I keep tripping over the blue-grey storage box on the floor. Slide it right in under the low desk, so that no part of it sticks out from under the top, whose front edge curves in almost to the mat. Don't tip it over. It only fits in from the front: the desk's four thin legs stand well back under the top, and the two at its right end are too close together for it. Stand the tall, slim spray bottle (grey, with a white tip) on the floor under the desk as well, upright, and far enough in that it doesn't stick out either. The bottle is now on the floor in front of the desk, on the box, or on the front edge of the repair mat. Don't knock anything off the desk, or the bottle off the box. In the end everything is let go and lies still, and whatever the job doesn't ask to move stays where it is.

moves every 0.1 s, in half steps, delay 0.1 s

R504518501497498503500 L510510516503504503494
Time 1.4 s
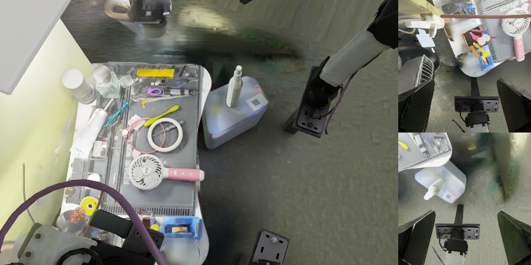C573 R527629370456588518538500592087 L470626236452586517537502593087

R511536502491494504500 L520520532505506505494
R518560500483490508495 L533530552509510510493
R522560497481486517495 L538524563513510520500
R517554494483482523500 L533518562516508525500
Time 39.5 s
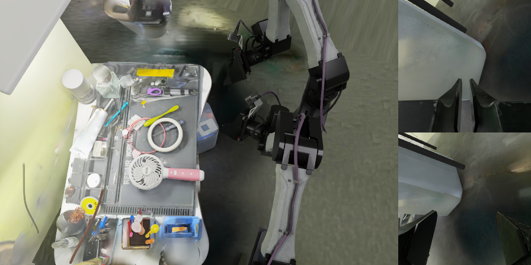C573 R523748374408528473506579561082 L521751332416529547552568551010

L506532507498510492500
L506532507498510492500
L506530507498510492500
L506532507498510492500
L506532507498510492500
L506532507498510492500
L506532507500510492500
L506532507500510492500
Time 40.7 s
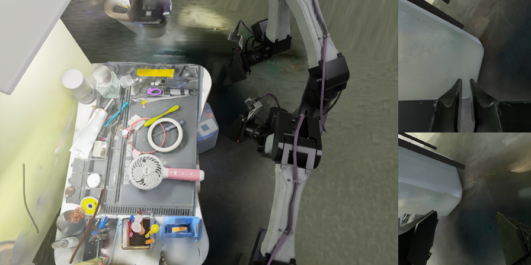C573 R523748374408528473506579561082 L521754331417531547553570548010

L505512513504506493500
L505512513504506493500
L505512513504506493500
L505512513504506493500
L505510511505504495500
L504508507
L503506503
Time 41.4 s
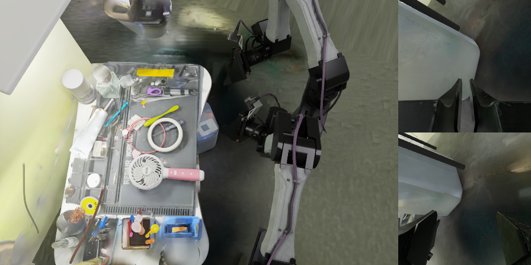C573 R523748374408528473506579561082 L521755332419532549556568548010

L502504501
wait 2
L486502493502496500500
L468500485502492500500
L454498480500488500500
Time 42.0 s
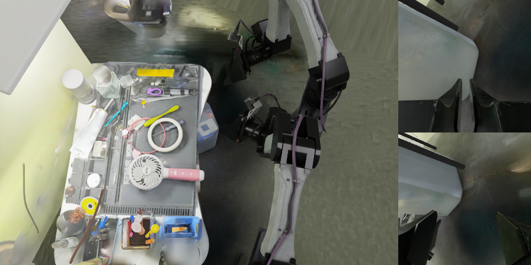C573 R523748374408528473506579561082 L521755332419532549556567549010

L447500476500486500500
L441502469498484500500
L438502465498482500500
L421502455496476501500
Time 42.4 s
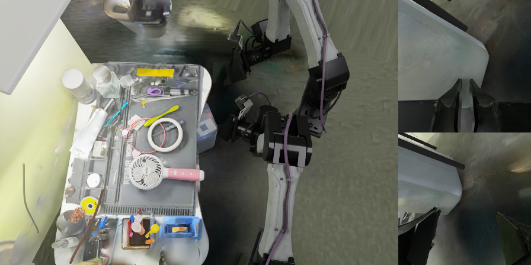C573 R523748374408528473506579561082 L514755332416532545554566553010

L405502447494472501500
L399500440495470503500
L403500439493470504500
L419500443493474504500
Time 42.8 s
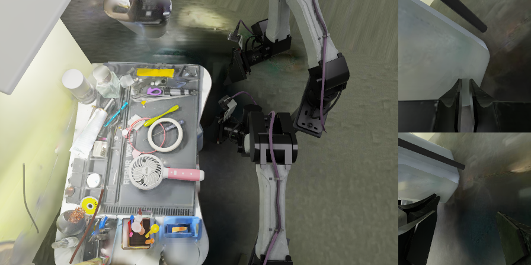C573 R523748374408528473506579561082 L499755328412533534547564560010

L430498449493478504500
L446498453493482504500
L455498459491484504500
L486496475493492504500
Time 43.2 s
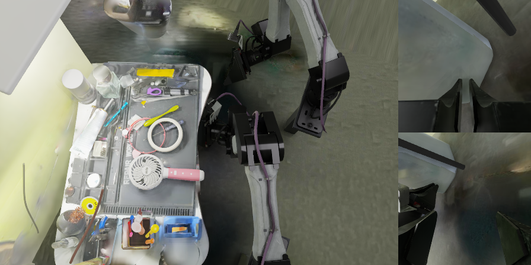C573 R523748374408528473506579561082 L491755325410533528543564564010

L514492490493500504500
L542488504495508503500
L561486514495512505500
L557486513495512505500
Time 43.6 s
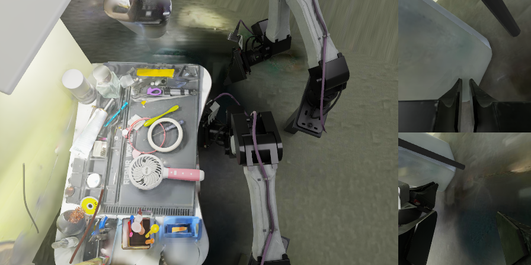C573 R523748374408528473506579561082 L492755325410533528543564563010

L552482512495510505500
L541482509497508505500
L534480506497506505500
L532478505497504505500
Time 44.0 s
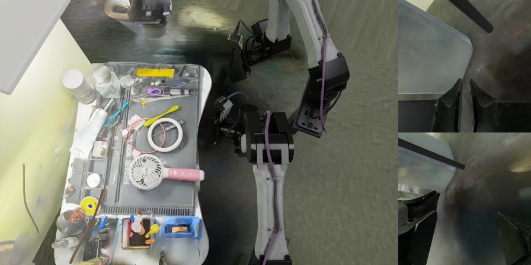C573 R523748374408528473506579561082 L501755329413533536548564560010

L532478507497504505500
L528478506497504505500
L524476505
L517476502
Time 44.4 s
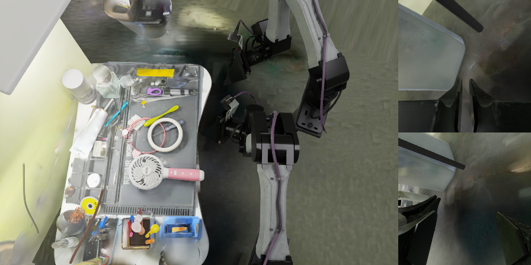C573 R523748374408528473506579561082 L505755330414533539551564558010

L517476502499500504500
L518474506501502504500
L520472507
L518472506
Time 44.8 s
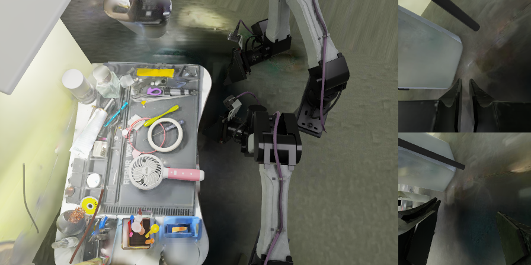C573 R523748374408528473506579561082 L507756330415533540552565556010

L514472505
L509472504
L505472503
L505472503
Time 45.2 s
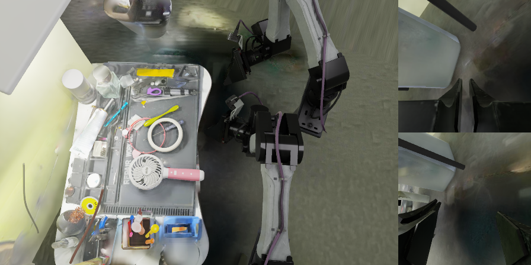C573 R523748374408528473506579561082 L508755330415533541552565556010

L505472503
L505472503
L505472503
L505472503
L505474503
L505476503
L503480503
L500486502
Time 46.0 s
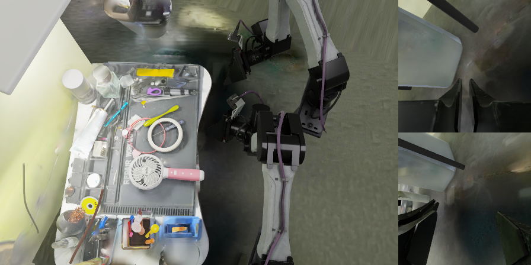C573 R523748374408528473506579561082 L508753331414532541551565556010

L500490500
L500490500
L500490500
L500490500
L500490500
L500490502
L500490502
L501490504
L500492502
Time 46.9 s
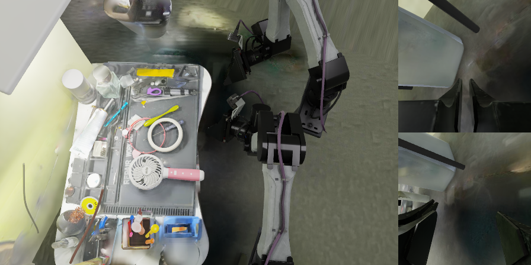C573 R523748374408528473506579561082 L508753330414532540550566556010

L500492502
L500492502502500500540
L500492502502500500540
L501492504502500500540
L501492504502500500534
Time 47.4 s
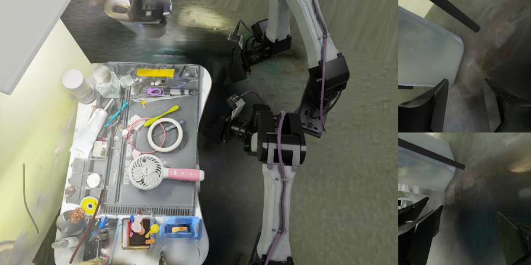C573 R523748374408528473506579561082 L508753330414532540550566556055

L501492504502500500527
L501492506502500500511
L501492504
L501492506
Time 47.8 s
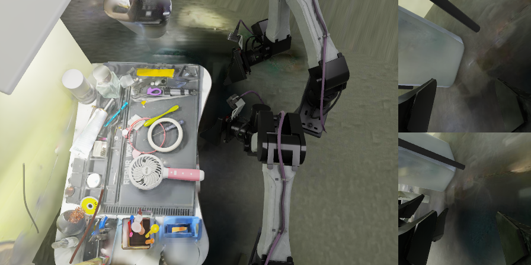C573 R523748374408528473506579561082 L508753330414532540550566556081

L501492506
L501492506
L501492504
L501492504
L501492504
L501494504
L500496502
L500496502
L500496502
L500496502
L500496502
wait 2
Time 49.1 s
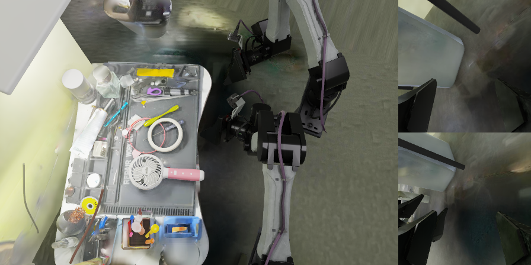C573 R523748374408528473506579561082 L508752331414531540550565556081

hold
hold
hold
hold
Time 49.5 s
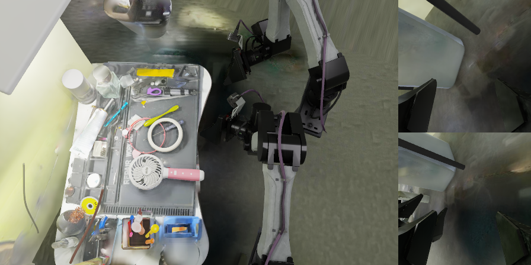C573 R523748374408528473506579561082 L508752331414531540550565556081

hold
hold
hold
hold
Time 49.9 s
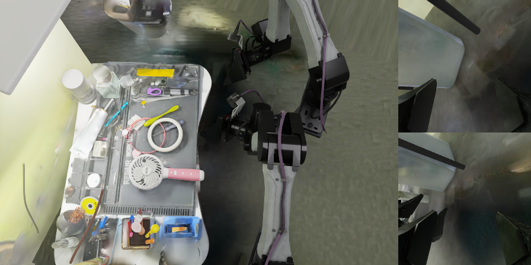C573 R523748374408528473506579561082 L508752331414531540550565557081

hold
hold
hold
hold
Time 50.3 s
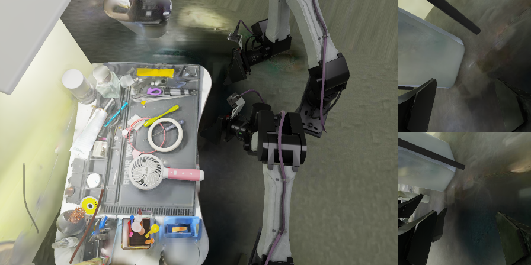C573 R523748374408528473506579561082 L508752331414531540550565557081

hold
hold
hold
hold
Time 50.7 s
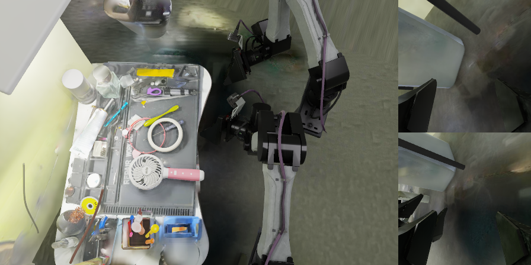C573 R523748374408528473506579561082 L508752331414531540550565557081

done
